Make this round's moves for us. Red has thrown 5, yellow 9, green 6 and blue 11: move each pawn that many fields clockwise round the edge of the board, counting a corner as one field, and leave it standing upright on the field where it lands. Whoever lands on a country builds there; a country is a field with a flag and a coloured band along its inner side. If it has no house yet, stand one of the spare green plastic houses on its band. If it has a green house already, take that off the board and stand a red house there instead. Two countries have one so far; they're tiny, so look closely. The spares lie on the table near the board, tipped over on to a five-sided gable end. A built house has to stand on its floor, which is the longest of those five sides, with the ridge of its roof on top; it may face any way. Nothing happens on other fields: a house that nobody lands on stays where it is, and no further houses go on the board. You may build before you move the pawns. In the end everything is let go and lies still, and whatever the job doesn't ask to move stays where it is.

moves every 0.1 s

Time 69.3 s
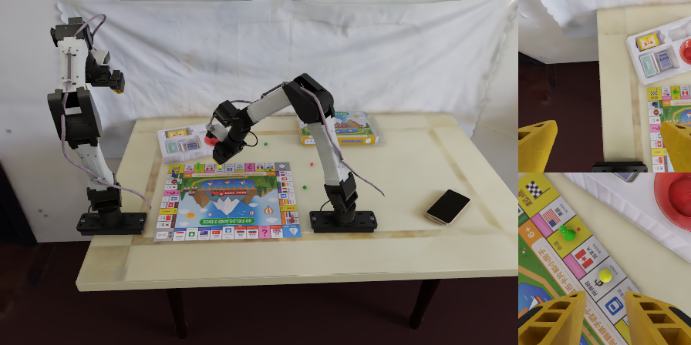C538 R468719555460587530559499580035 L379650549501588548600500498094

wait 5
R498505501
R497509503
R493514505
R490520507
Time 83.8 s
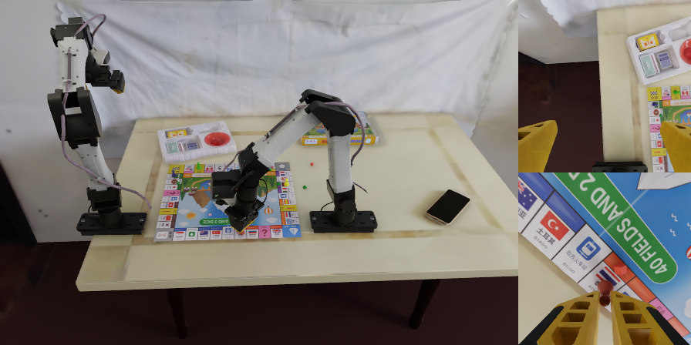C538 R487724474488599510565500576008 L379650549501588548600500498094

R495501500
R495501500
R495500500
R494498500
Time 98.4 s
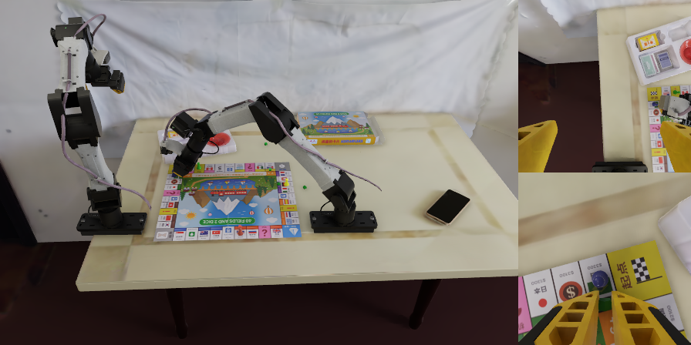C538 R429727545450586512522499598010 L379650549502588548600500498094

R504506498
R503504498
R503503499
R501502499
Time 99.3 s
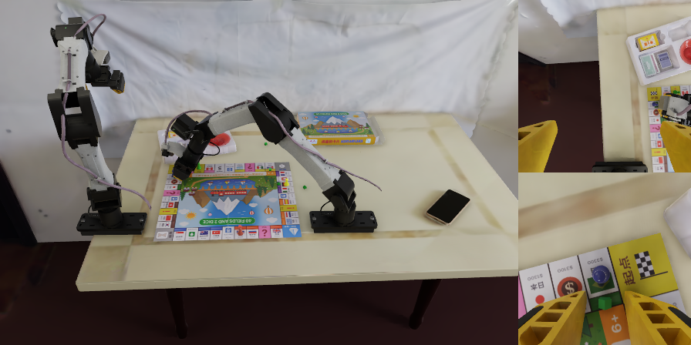C538 R430728544451586511522500598034 L379650549502588548600500498094

hold
hold
R500498501
R500498501
R499498501
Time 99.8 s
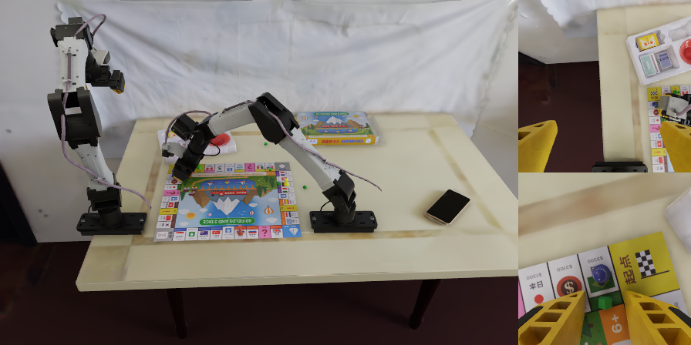C538 R431729544451586511522499598034 L379650549502588548600500498094

R499497501
R499497501
R499497501
R499497500
R499497500
R499497500
R499497501
R499497501
R499498500
R499497500
R499497500
R499498501
R499498501
R499498500
R499498500
R499498501
R500498501
R499498501
R499498500
R499498500
R499498500
R499498500
R499498500
R499494501
R500491501
R499479501
R499467500
R500461499
R503459498501500503500
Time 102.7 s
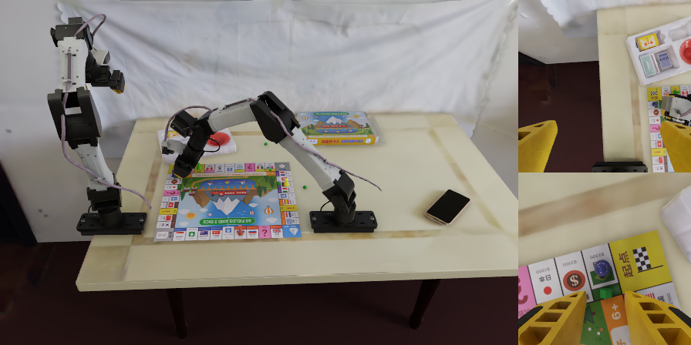C538 R432726543453588510522500598034 L379650549502588548600500498094

R517455491501501503513
R530454483501502502513
R546453474500503500519
R554453470500504499514
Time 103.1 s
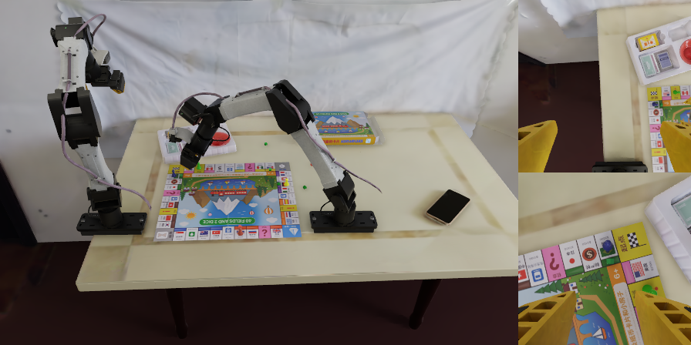C538 R442709539452587512523499597056 L379650549502588548600500498094

R558455466499504499520
R559457463499504498514
R559459462498504498520
R559461463498505497514
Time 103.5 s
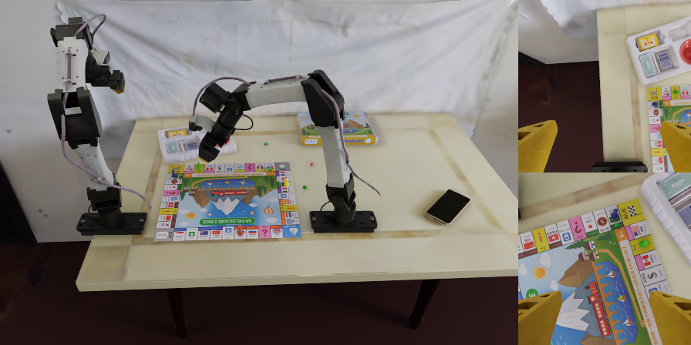C538 R461692528453587514526499597083 L379650549502588548600500498094

R559462464498505497513
R559463465499505498507
R557464465499505498500
R557465466499505498500
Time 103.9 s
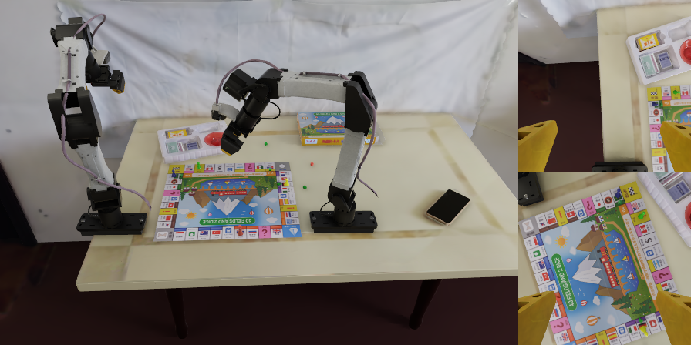C538 R481676516454588515529498596093 L379650549502588548600500498094

R549471471498505498500
R542477476498505498500
R526487485499504498500
R513492491499503499500
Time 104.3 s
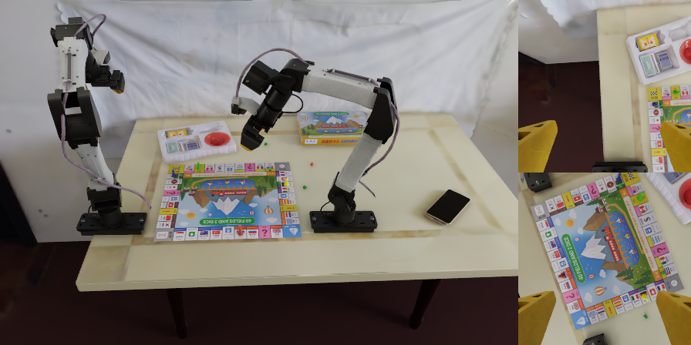C538 R494668509456588516532499595093 L379650549502588548600500498094

R504496496
R502498497
R501498497
R501498497
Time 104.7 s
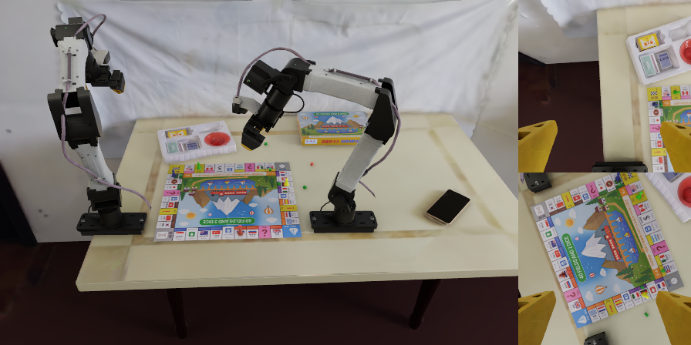C538 R495667508457589516533499594093 L379650549502588548600500498094

R501498498
R501498498
R501498498
hold
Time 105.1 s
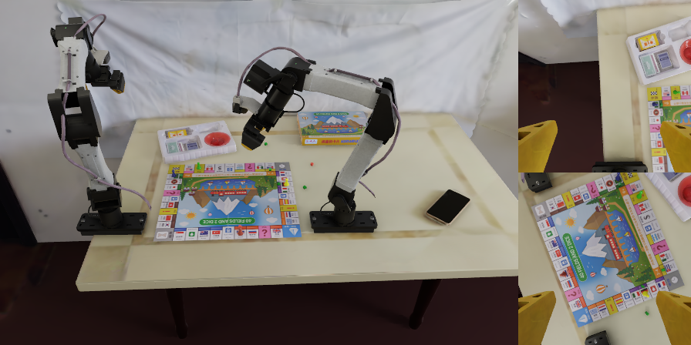C538 R495667508457589516533499594093 L379650549502588548600500498094

hold
hold
hold
hold
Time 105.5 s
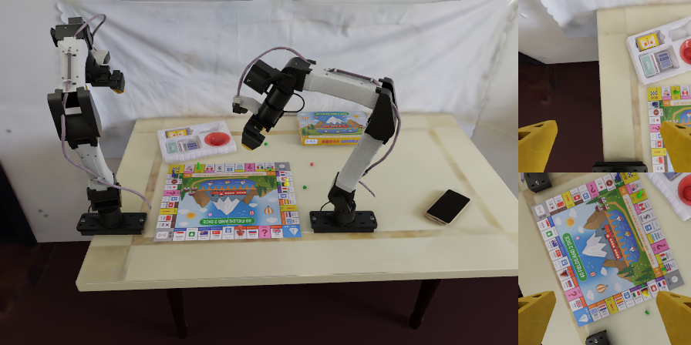C538 R495667508457589516534499594093 L379650549502588548600500498094

hold
hold
hold
hold
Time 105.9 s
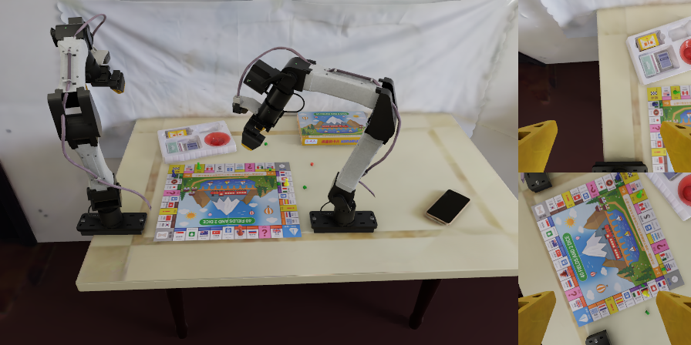C538 R495667508457589516534499594093 L379650549502588548600500498094

hold
hold
hold
hold
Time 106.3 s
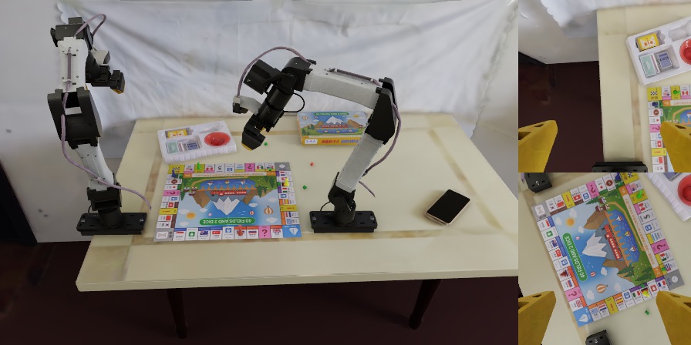C538 R495667508457589516534499594093 L379650549502588548600500498094

hold
hold
hold
hold
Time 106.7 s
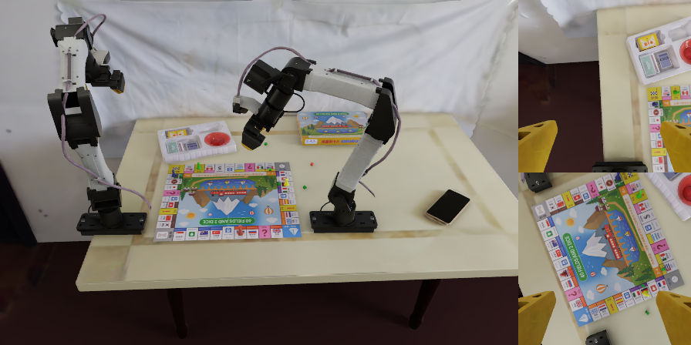C538 R495667508457589516534499594093 L379650549502588548600500498094

done
